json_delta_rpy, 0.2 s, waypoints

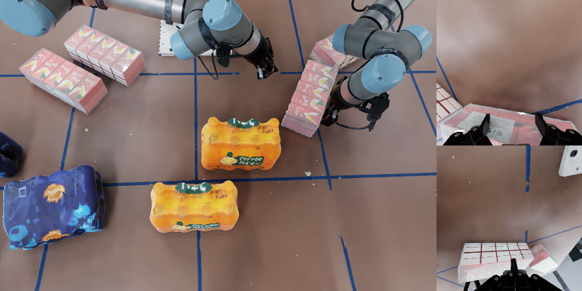R 291 234 122, -12 60 -79, -96 14 25, 0. L 377 418 32, -31 3 -95, 85 -45 -29, 88. Camera 852 -4 791, -42 7 -90, 6 100 5

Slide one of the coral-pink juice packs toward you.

{"right": {"position": {"x": -0.4, "y": 0.8, "z": 0.7}, "rotation": {"roll": 0.0, "pitch": 0.0, "yaw": -0.1}}, "left": {"position": {"x": -34.8, "y": -47.9, "z": 2.9}, "rotation": {"roll": -0.2, "pitch": 0.4, "yaw": 4.8}}}
